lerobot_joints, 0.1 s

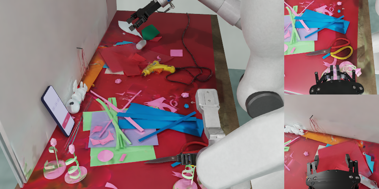R joints -6 13 23 -116 -15 54 53, 459 -313 178, 76 25 -59, 29 -96 -3, 71. L joints -12 100 65 -107 -38 -24 -37, 208 300 102, 14 -69 -71, -98 -19 0, 8. Camera 273 820 661, 10 -80 -59, -99 -13 0
{"right_j1.pos": -5.7, "right_j2.pos": 12.6, "right_j3.pos": 23.3, "right_j4.pos": -116.1, "right_j5.pos": -14.6, "right_j6.pos": 54.2, "right_j7.pos": 53.2, "right_grip.pos": 100, "left_j1.pos": -11.8, "left_j2.pos": 99.6, "left_j3.pos": 65.2, "left_j4.pos": -106.8, "left_j5.pos": -38.2, "left_j6.pos": -24.2, "left_j7.pos": -36.7, "left_grip.pos": 11}

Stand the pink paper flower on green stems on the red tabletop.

{"right_j1.pos": -5.7, "right_j2.pos": 12.6, "right_j3.pos": 23.3, "right_j4.pos": -116.1, "right_j5.pos": -14.6, "right_j6.pos": 54.2, "right_j7.pos": 53.2, "right_grip.pos": 100, "left_j1.pos": -11.8, "left_j2.pos": 99.6, "left_j3.pos": 65.2, "left_j4.pos": -106.8, "left_j5.pos": -38.2, "left_j6.pos": -24.2, "left_j7.pos": -36.7, "left_grip.pos": 14}
